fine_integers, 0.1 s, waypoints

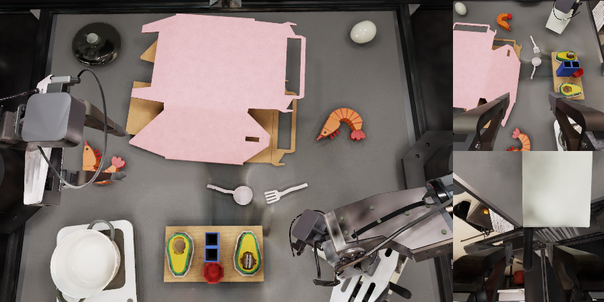R -182 -249 153, -33 -53 -78, 85 -53 0, 39. L 2 147 254, 0 -65 -76, -100 0 0, 51. Camera -107 -8 698, 24 1 -97, -1 -100 -1
-18230,-24899,15271,23579,13109,-8209,3932,210,14740,25437,18196,-18104,6641,5069

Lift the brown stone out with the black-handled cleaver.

-18530,-25706,14325,23535,13056,-8149,4006,211,14862,25372,18145,-18161,6691,5176
